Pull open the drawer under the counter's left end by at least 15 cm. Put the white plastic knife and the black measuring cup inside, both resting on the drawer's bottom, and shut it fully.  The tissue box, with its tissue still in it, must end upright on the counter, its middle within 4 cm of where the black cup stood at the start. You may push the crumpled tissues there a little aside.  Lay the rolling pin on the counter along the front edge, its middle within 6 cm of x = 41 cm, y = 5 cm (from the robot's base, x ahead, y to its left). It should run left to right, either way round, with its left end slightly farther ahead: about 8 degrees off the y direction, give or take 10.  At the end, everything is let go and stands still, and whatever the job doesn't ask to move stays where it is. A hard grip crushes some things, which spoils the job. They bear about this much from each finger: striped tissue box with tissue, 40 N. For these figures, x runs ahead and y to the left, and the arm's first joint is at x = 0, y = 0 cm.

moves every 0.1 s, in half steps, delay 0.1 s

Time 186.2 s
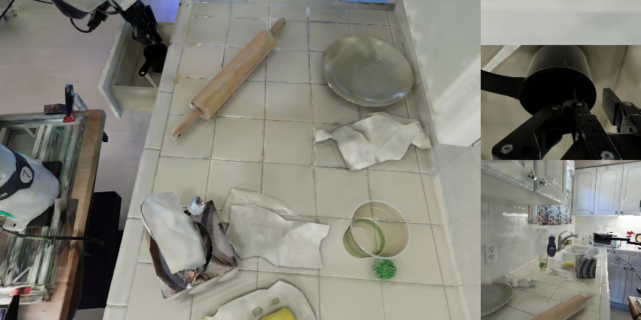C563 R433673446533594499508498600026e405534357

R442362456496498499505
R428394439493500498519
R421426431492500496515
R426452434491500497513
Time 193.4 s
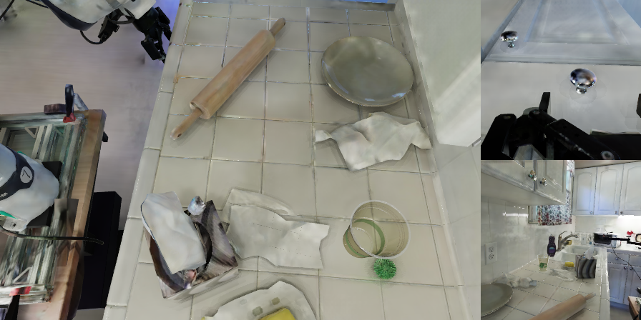C563 R449667425536593496505502600088e401526347

R450424449502496514500
R450414451502494518500
R455432460504496513500
R458412448504494518500
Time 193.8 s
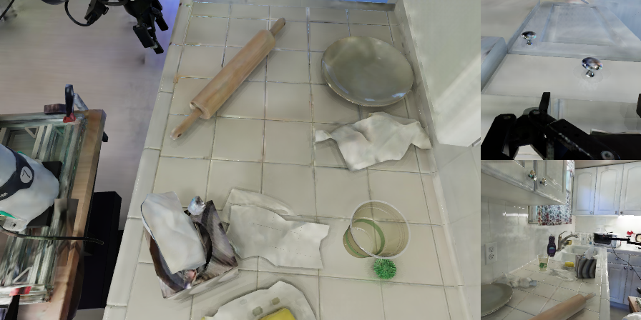C563 R446653420527596497502502600088e387518339

R461396433502494518500
R463392407500490519500
R467394387499486517500
R466422381499486511495
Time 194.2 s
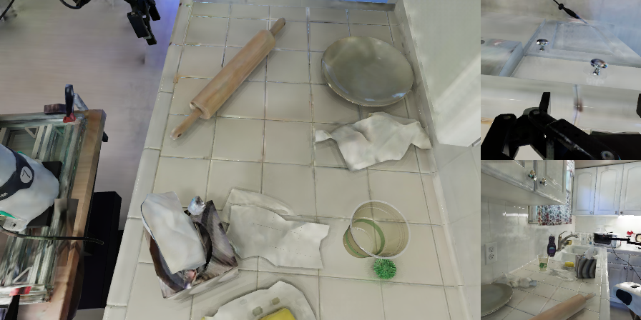C563 R445639412515599498496503600088e372515333

R462450384502486508495
R462472388502486506500
R460488416504490505500
R463490419504490505500
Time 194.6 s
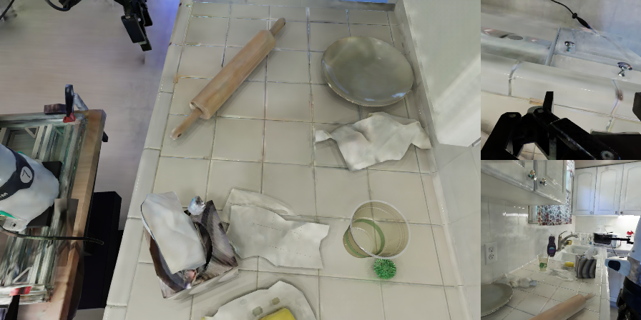C563 R445630396511599497487504599082e358514325

R463490419504490505500
R467488410504488507500
R467490424506492504500
R467490424506492504495
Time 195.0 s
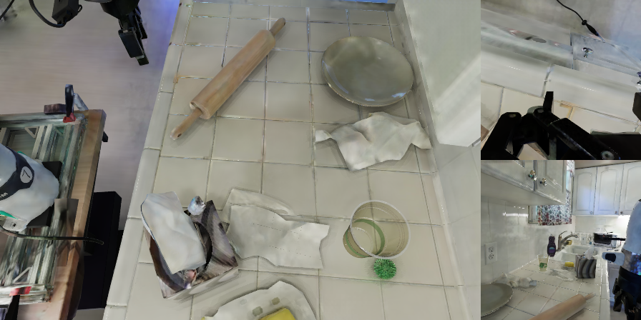C563 R445629383509600496480505598082e352515320

R464490421506490506495
R465490412506488506495
R468492428506490504500
R470492428506490504500
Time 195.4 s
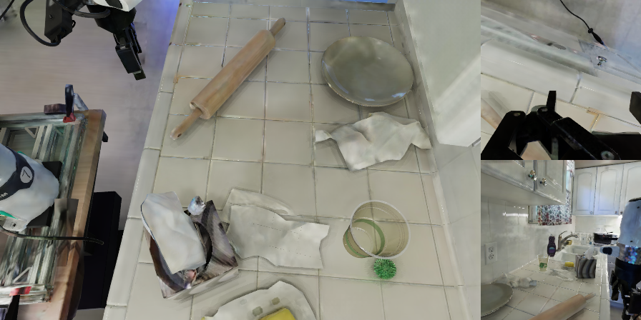C563 R444626371506600497473505596077e346517315

R472492421503488503500
R477492409503488503500
R479494423503490501500
R477494421503490501495
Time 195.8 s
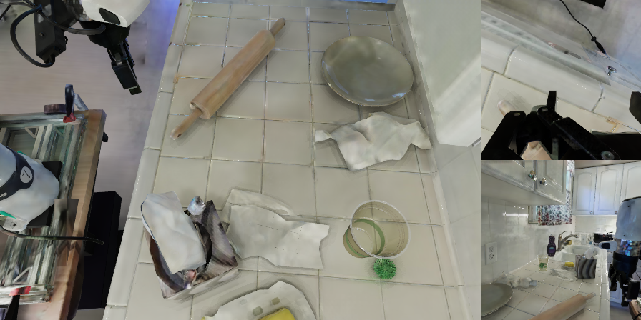C563 R444624359503600498466503594077e340519311

R476494419503488501495
R477494411503486503500
R478498427503490503500
R478498427503490503500
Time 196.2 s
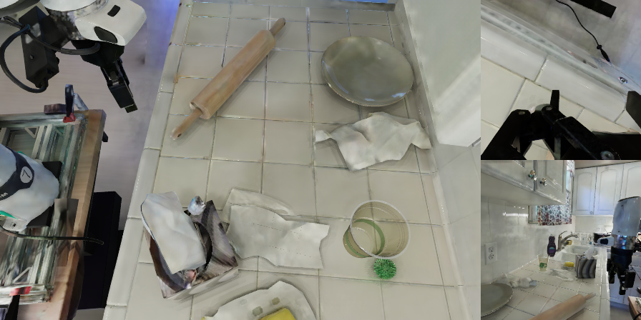C563 R444622346501600497459503591071e335521308

R480498426503488503500
R480496418503486503500
R481498435503490503500
R483500434504488501494
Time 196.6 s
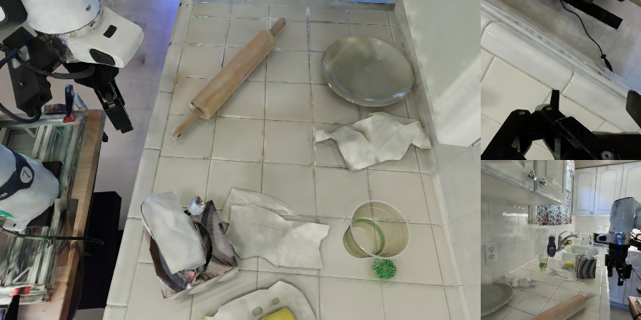C563 R443620334499600496453503588071e332523307

R484500432504484501494
R485500423505482503500
R485500440505486503500
R489500440506484500500
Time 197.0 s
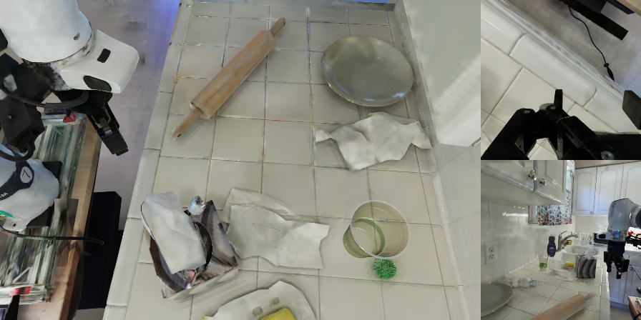C563 R443619321497600496446502584065e329525306

R492500437506480500500
R495500426506478500500
R495502445506482500500
R497504444508480498500
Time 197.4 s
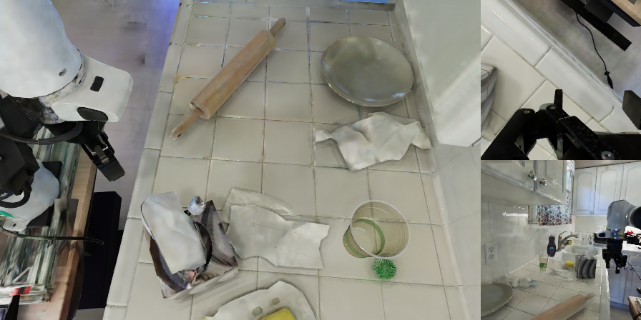C563 R443619308497600496438501579065e328525306

R500508441510476497500
R501510430511472496500
R502510449510478497500
R506510448509476495500
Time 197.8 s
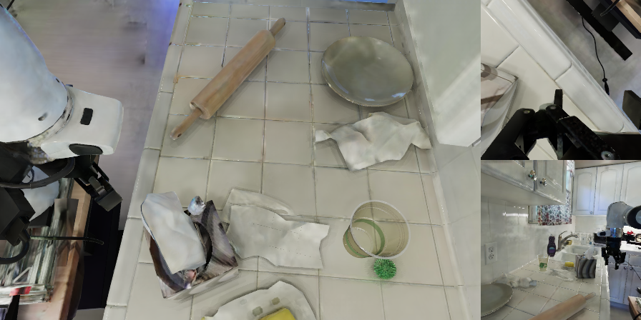C563 R443619296497600499429499570065e328526305

R511512444509472495500
R516516432511468494500
R515516449511476494500
R521518447510476492500
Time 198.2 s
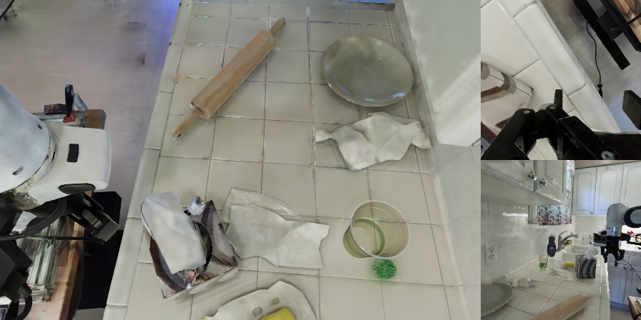C563 R442619284498600501420498560065e328526303

R524518444510472492500
R527518434510468492500
R524516452508476493500
R530516450510474492500
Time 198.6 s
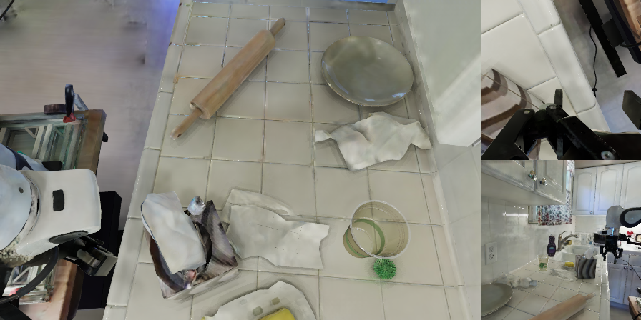C563 R442620272499600505412497548065e331525300

R534516449510470492500
R537518438510466492500
R535516459508476493500
R545518458508472493500
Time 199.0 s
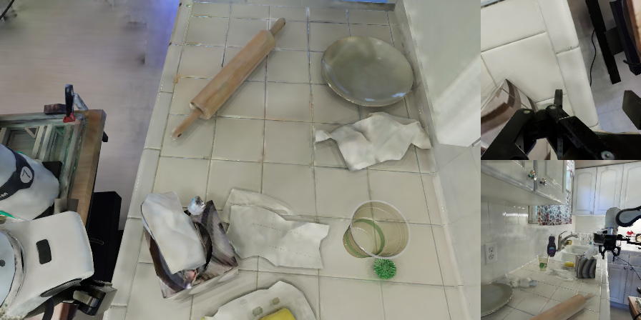C563 R443621261500600509406497535065e335524297

R555520455510466492500
R556520459511466494500
R571522460513464494500
R585522464515460495500
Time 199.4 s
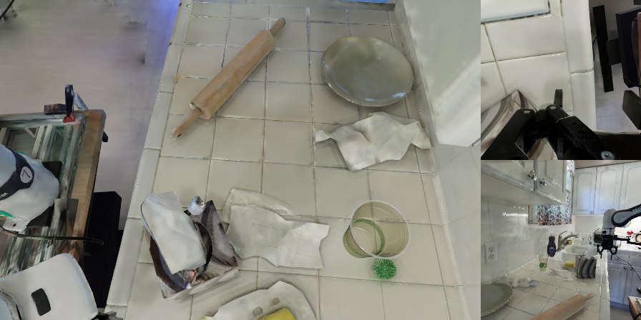C563 R447622249500599512401498516065e344523291

R580518480513468496500
R591520487514466498500e611492466
R598520498514462498500e617500464
R590518506514468498500
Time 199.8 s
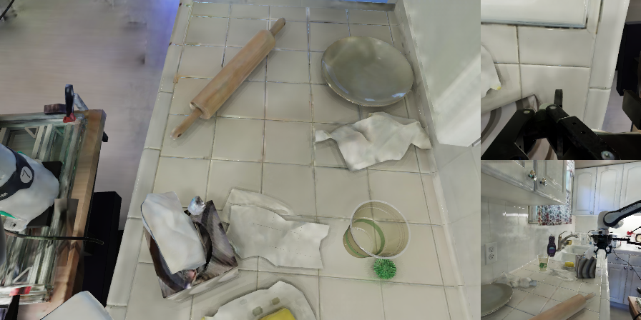C563 R457625242499599517400499497065e357522285

R594516518515468499500
R597516527515468501500
R599518533517468501500
R600522550517472501500
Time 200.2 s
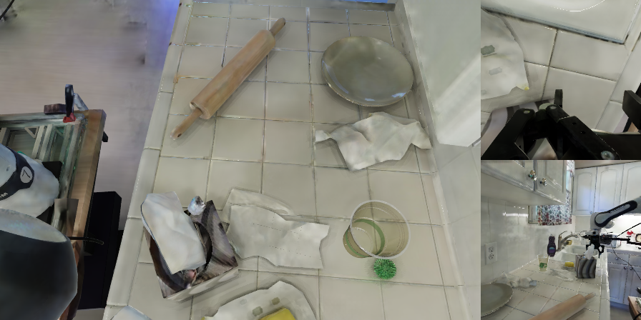C563 R468626240495598518402498481065e368523280

R593528560517476501500
R584532563517480501500
R572534561517482501500
R553532552515488499500
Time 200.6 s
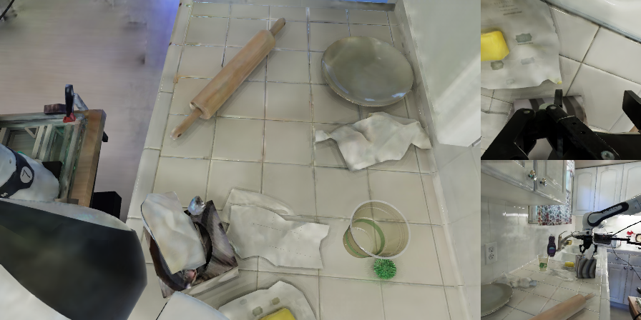C563 R480626244491598520405498468065e378528274

R546530550515492499500
R538528551513494500500e523534461
R536528552511494501500
R536528553511496501500
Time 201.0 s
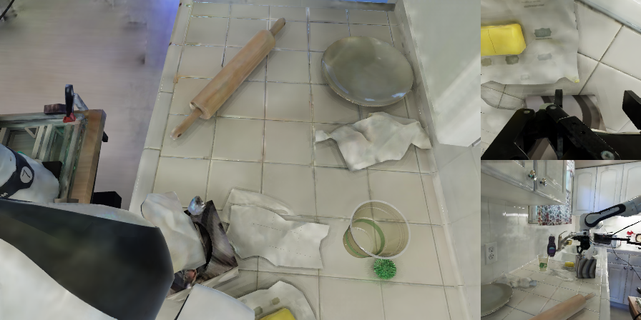C563 R483628246491597521406499465065e380530271

R534526554509498503500
R532526553509498503500
R532526553509500503500
R532526553509500503500
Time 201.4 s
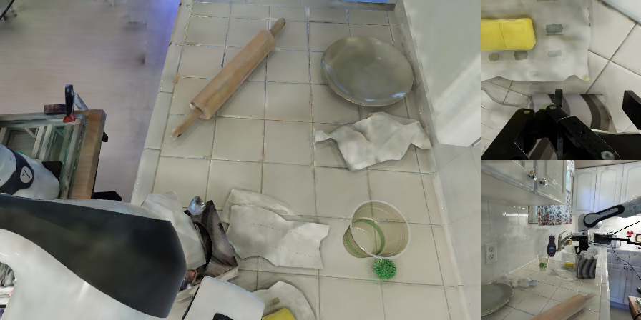C563 R486628248491597522408500462065e382532269

R526526548508502504500
R522524543507502502500
R517522541507502502500
R517522539507504502500
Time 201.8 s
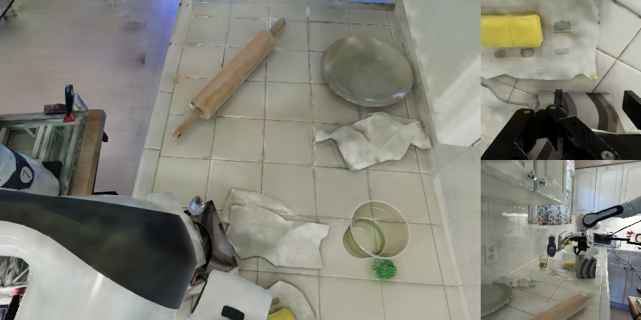C563 R487629250490597522408500461065e383533268

R517522539507504502500
R517522539507504502500
R514520536507502502500
R511516526
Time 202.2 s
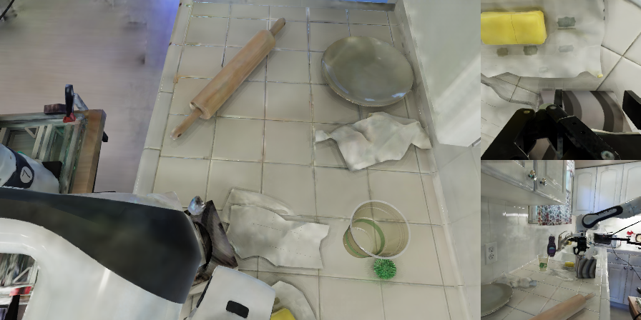C563 R489630253490596524408500462065e384534267

R506510513
R501502504
hold
R501496496
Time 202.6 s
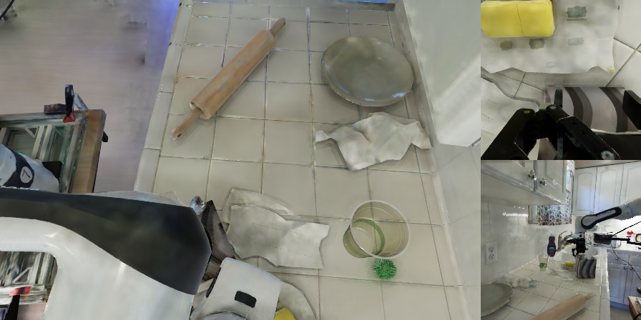C563 R489632255489596526408500462065e385535266

R501496496
R499496498
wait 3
R497498503
R494498508
R488498521
R482498535500502500500
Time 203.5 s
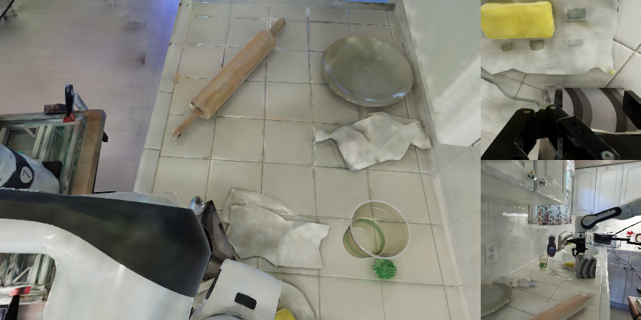C563 R490632255490596526407500462065e384534267

R465500547500516500500
R450500554498530501500
R434502557498542501500
R426504558497548503500
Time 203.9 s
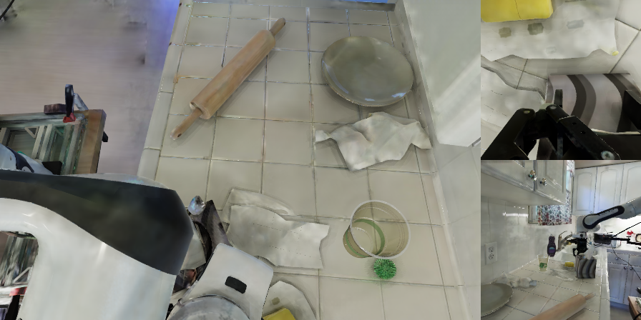C563 R487631260493596528405502470065e380532269

R424510563495552504500
R425514566496554506500
R430518569496554506500e430460571
R436520569496554506500e427474555
